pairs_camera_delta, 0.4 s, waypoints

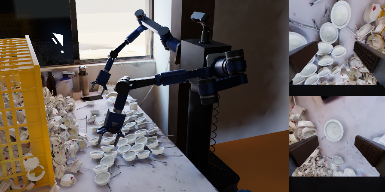R -364 -17 2269, -40 91 -6, 84 40 36, 74. L -183 237 1476, -31 90 30, -91 -18 -37, 74. Camera 845, 0 -94 -34

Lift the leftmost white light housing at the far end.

R: position x=+0 y=+0 z=+0 grip=+1 | L: position x=+31 y=+62 z=-99 rotation rx=-2.5 ry=-20.1 rz=-10.2 grip=+2
